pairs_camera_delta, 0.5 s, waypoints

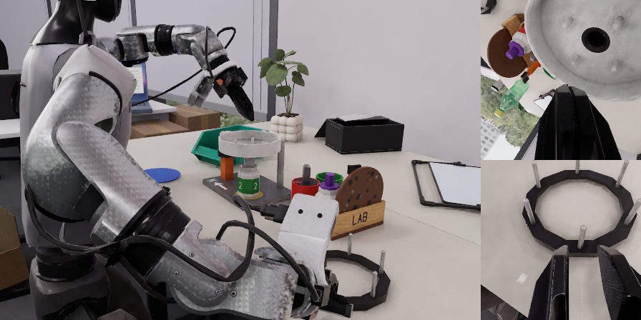R 94 146 487, 41 25 88, 89 12 -45, 21. L 20 -88 815, 55 83 -6, -22 22 95, 0. Camera 327, 0 -96 -29

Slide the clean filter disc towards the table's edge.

R: position x=+0 y=+0 z=+0 grip=-1 | L: position x=+2 y=-6 z=-1 rotation rx=-0.8 ry=-0.4 rz=-1.1
